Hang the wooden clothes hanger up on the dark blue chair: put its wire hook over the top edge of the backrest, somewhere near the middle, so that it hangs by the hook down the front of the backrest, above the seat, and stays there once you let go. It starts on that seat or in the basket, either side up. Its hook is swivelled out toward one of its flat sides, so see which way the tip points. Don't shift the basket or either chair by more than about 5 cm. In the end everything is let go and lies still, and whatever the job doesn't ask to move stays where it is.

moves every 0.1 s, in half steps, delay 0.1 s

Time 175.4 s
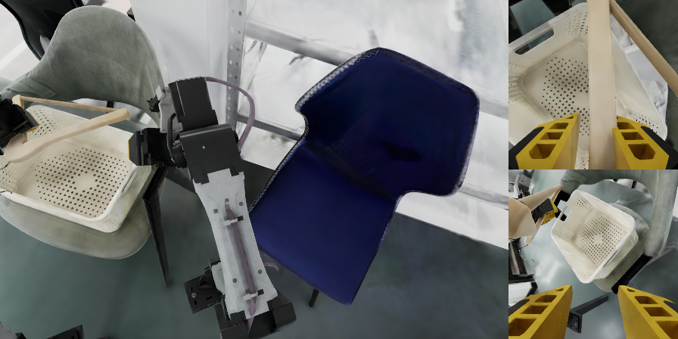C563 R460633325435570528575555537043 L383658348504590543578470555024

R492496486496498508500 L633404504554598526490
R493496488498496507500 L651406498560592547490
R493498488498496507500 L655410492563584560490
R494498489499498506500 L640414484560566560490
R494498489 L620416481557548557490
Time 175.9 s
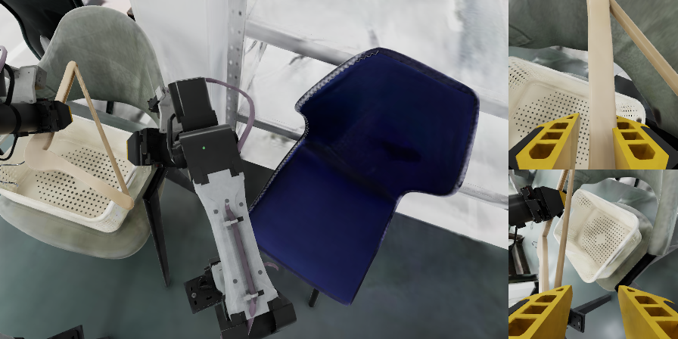C563 R460633324434569528574556536043 L412649354516573566599485492024

R494498489 L586418480548528541490
R494498489 L562420479538516529490
R495498491 L536424481529506518490
R495498491 L522426483525502509490
R495498491 L512432483520502502490
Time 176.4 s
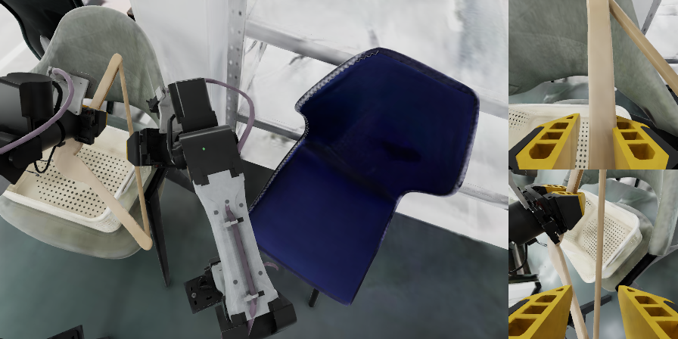C563 R460633324433569528574557536043 L425644354513563577597508477024

R495498491 L506436482517502499490
R495498491 L505438481516502498490
R495498491 L507440479515502496490
R497498492 L508438481515502496490
R496498495 L508436481515502496490
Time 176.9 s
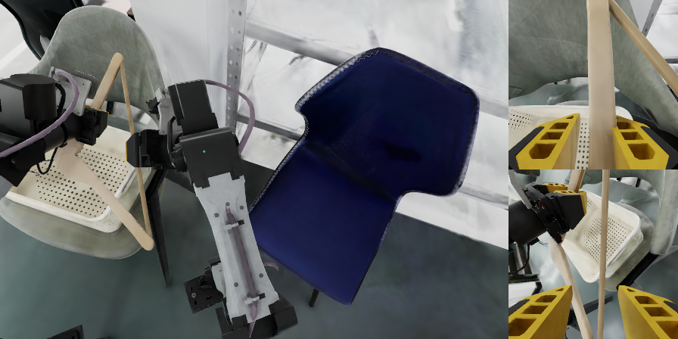C563 R459633323433568528573557537043 L425644354512562577597510477024

L509436483515502496490
L509436483515502496490
L509436483515502496490
L509436483515502496490
L509436483515504496490
L511436481515504496490
L511436481515504496490
L511436481515502496490
L511436481513502494490
L511436481513502494490
L509436483515504493490
L509436483516504495490
L511436481515504496490
L511438481513502494490
L511438481513502494490
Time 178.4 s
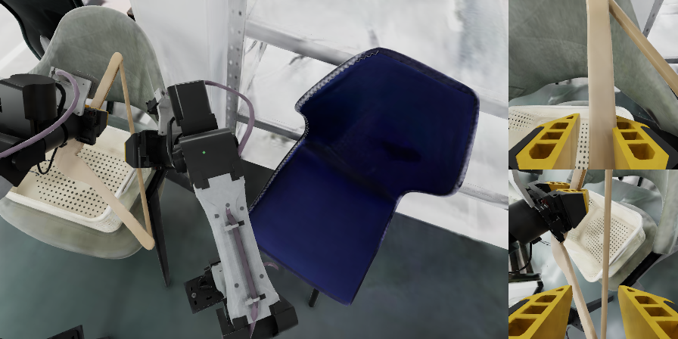C563 R459632323432568527573558537043 L425644354511562578597511478024

L511438481513502494490
L511438481513504494490
L511438481513504494490
L511438481513504494490
R490520500497498500506 L511438481513504494490
R481538502496496501506 L511436481513502494490
R470552504493496501500 L509442483513502494490
R465554507493498501500 L507458489510502497490
R468542508494502499500 L503474495506502498490
R477534510495506497500 L503482498
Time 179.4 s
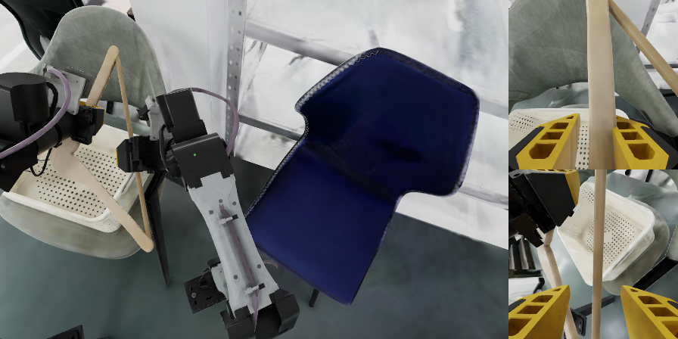C563 R452641324429566523569560540048 L426639352512558580597510477024

R489522511496508495500 L503482498
R494518512496508495500 L503482498
R500516513498506494500 L503482498
R501514512498506494500 L503482498
R503512510498504494500 L503482498
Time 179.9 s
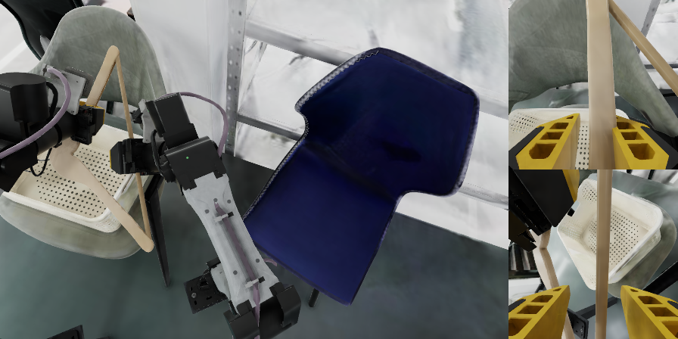C563 R449642324429566523569561539048 L426639352512558580597510477024

R503512510498504494500 L503482498
R503512510498504494500 L504484499
R503512510499504496500 L504486499
R503512510499504496500 L503486500
R505510509499504496500 L504486499
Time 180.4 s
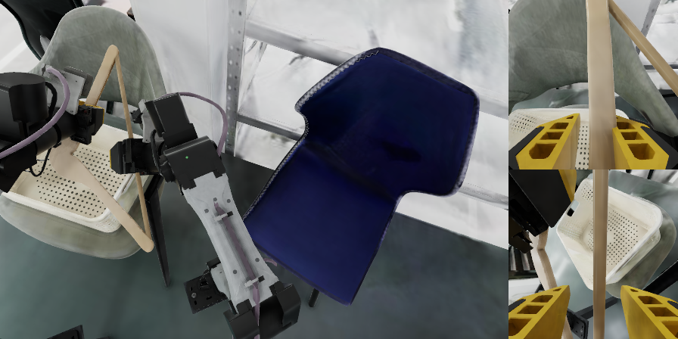C563 R449643324429567523570561538048 L426638352512558580597510477024

R505508509499504496500 L504486499
R505508509499504496500 L504486499
R505508509499504496500 L504486499
R505508509499504496500 L504486499
R505508509499504496500 L504486499
R503508508 L504486499
R503506508 L503486500
R502504503 L503488500
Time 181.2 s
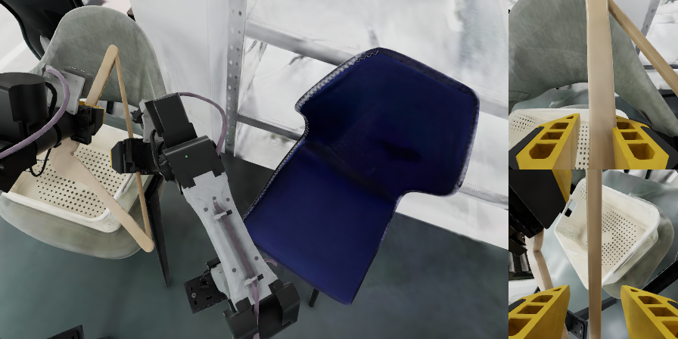C563 R449644325430568524571560537048 L426638352513558581597510477024

R502502503 L503488500
R502502503 L503490500
L503490500
L501490502
L501490502
L501490502
L501490502
L501490502
L501492502
L501494502
hold
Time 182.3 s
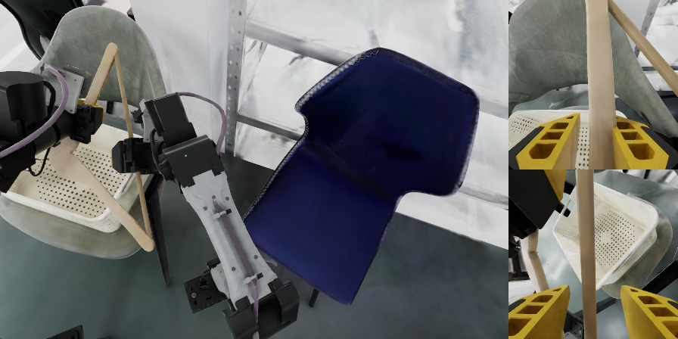C563 R450644325431568524571560537048 L426637352513557581597510477024

hold
hold
hold
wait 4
R499496498500500500460
R496492495500500500460
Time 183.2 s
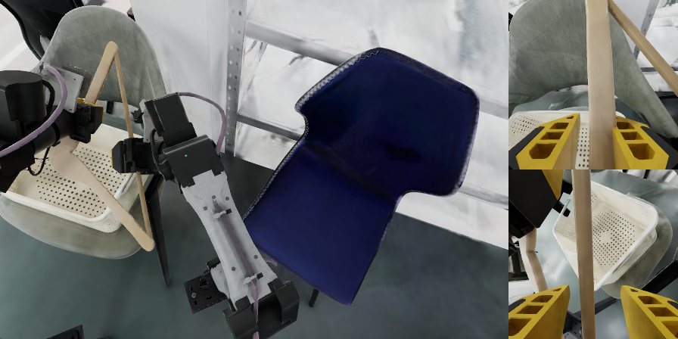C563 R450644325431568524571560537026 L426636352513557581597510477024

R496490498500500500475
R500492500502502499492
R500492503500504500494 L496502501
R500492503500504500494 L496502501
R498490501498504501494 L496502501
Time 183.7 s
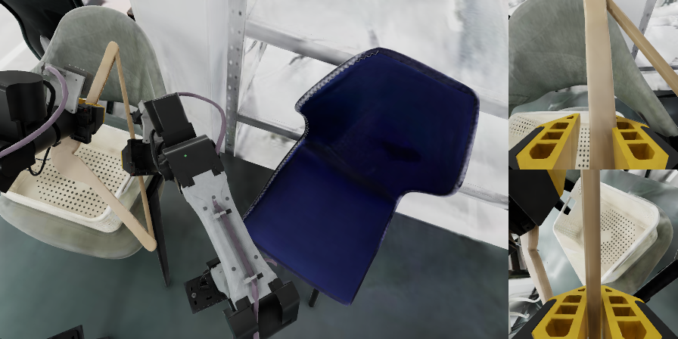C563 R450644324431568523571559539007 L427636352514557581596510476023

R498490501 L496502501
R498490501
R498490504
R498492504
R498492504
R498492504
R498492504
R498492504
R498492504
R498492504
R498492504
R498492501
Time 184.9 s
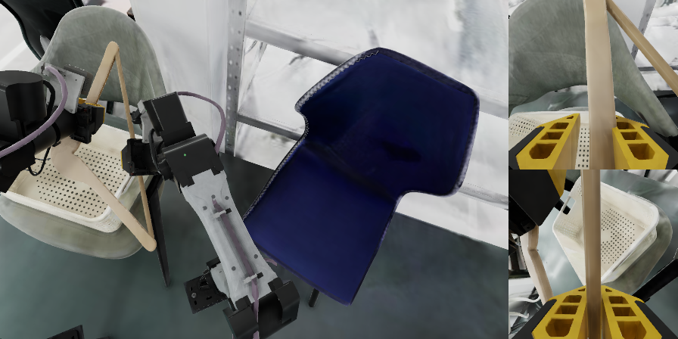C563 R449644324431569523571559538007 L427636352515557581596510476023

R498494501
R498494501
R500494503
R500494503
R500494503
R500494503
R500494503
R500494503
R500494503 L500502500499498498531
R500494500 L498502501499498498531
L496488475500498500523
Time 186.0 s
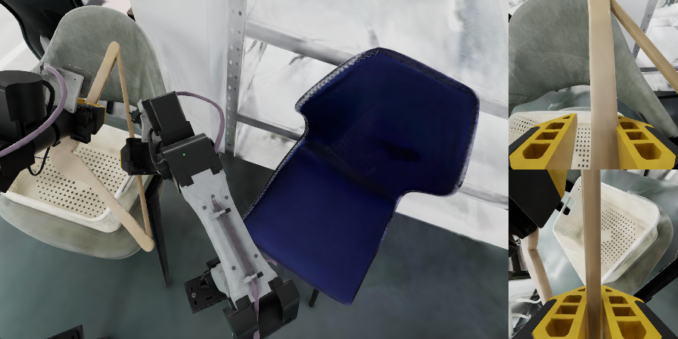C563 R449643325432569524573560533007 L426636352512557581597509479053

R499500496507492499494 L497474451
R498500494510488500494 L494456425500508503500
R498500494510486500494 L496456411498510504500
R515498509517496499494 L500474423495510504500
R530496528523506500494 L506494439492510506500
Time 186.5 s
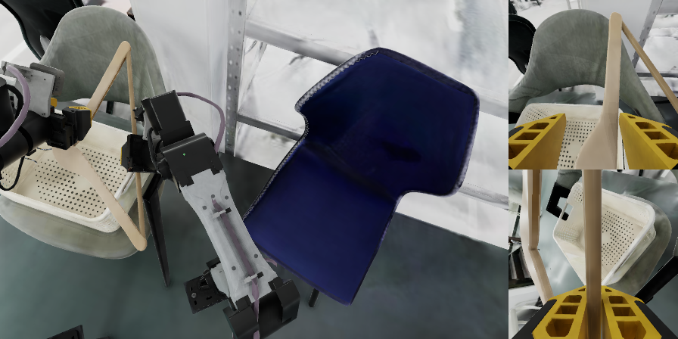C563 R450643326432568526573562530007 L422622339511552585598508482053

R566490555530528502494 L510518461488512507500
R596492570531546504494 L513528477488512507500
R620490574526558507494 L514530489489512506500
R628488572520564512494 L517528492491512505500
R634488560518566519494 L515528493492512506500
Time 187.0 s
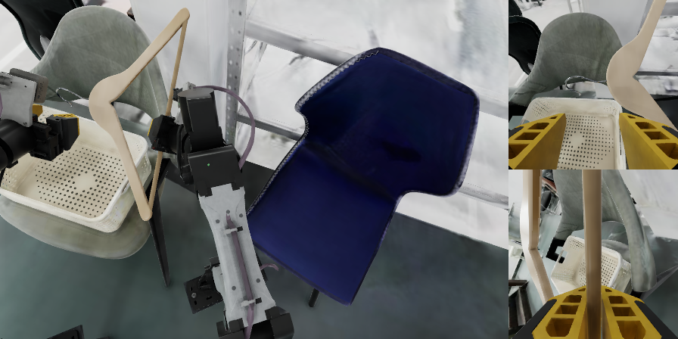C563 R469634344444553564575565512007 L421620334511553584598508482053

R636488553517568525494 L515528493491512505500
R641494539517568528494 L516530495491512505500
R644498531515566529494 L516532495489512506500
R650512522512566528494 L516532495489512506500
R652520518511566527494 L516530495492512506500
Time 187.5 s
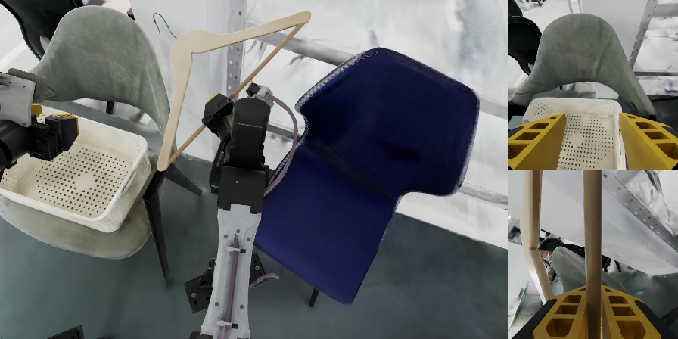C563 R501626356476529593556582489007 L421620334511553584598508482053

R653532509513564526494 L518528496492512506500
R656538501516564523494 L518530496492512506500
R658548490515564522494 L516530498492512506500
R657556483513562520494 L516530498492512506500
R657566476513560520494 L516530498492512506500
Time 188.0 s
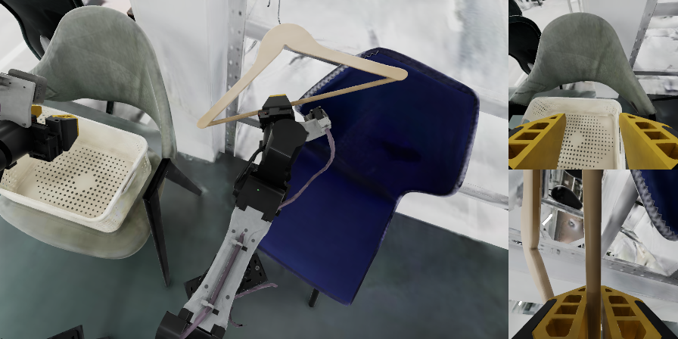C563 R538626357522507597526596487007 L421620334511553584598508482053

R657574470512558521494 L516530498492512506500
R654580460512556521494 L516530498492512506500
R652580454513556520494 L516526498492510506500
R635578452511550517494 L513518497494510505500
R621574453508546517494 L510514500494508502500
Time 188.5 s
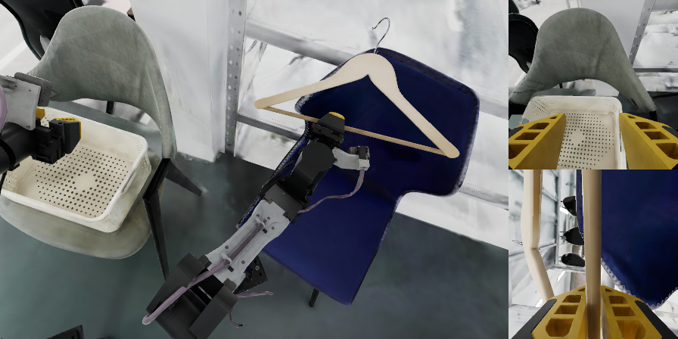C563 R567632351555497584508600499007 L422622333511555583598510480053

R593568460503536513494 L508512501496506501500
R573564463497530510494 L507512502496504501500
R546556471492520503495 L507512502
R528548478489514499495 L507512502
R512540486485508497495 L507512502
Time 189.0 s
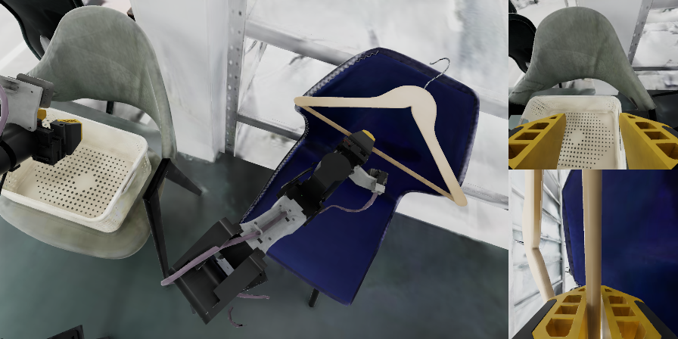C563 R583638346569495572498600509007 L422622333512555583597510480053

R504536489483504495495 L507512502
R500534490482502494495 L507512502
R498534491481502492495 L505510503
R497532492481502492495 L505510503
R497532492480502491495 L504508505
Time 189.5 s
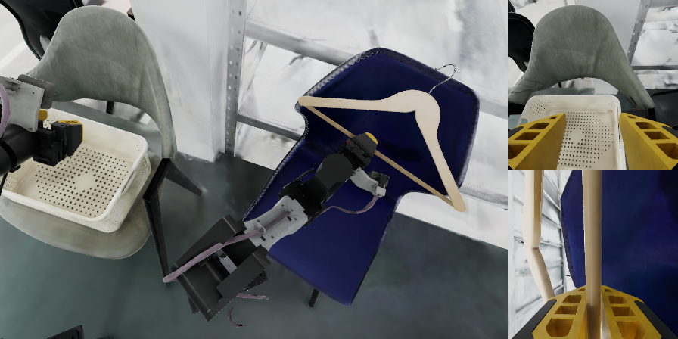C563 R584639345570496571496599510007 L422623333512556582597510479053

R497532492480502491495 L504508505
R497532492480502491495 L504508505
R497532492480502491495 L504508505
R497532492480502491495 L502506503
R498526494483502491495 L501508504
R499514496485502491495 L501506504
R500506497488500492495 L501506504
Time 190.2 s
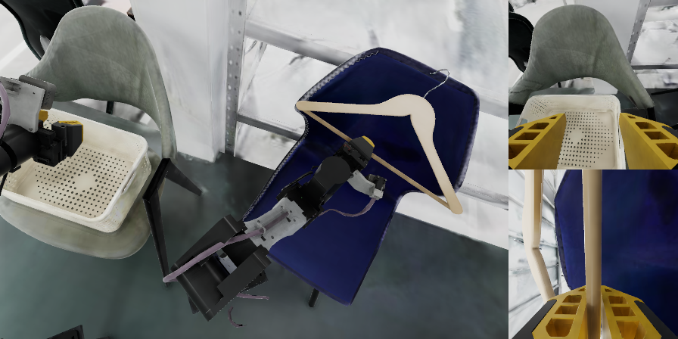C563 R583643345571499571496600506007 L423623333513556582597510478053

R500504497491500492495 L501506504
R499504498491500492495 L501506504
R497504500491500492495 L501506504
R497504500491500492495 L501506504
R497504500492500493495 L501506504
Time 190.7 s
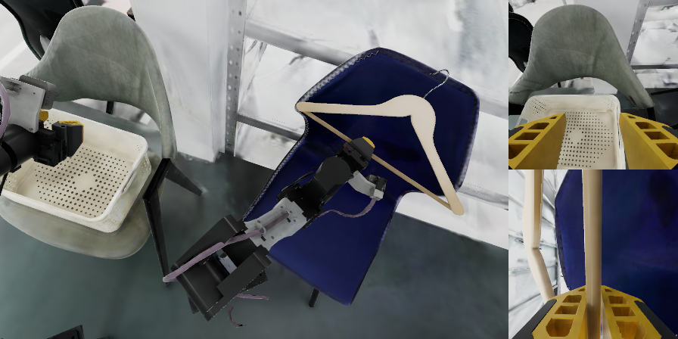C563 R583643344571499570497600505007 L423623333513556582597510478053

R497504500492500493495 L501504504
R497504500492500493495
R497504500492500493495
R497504500492500493495 L500496500
R497504500492500493495 L500496500
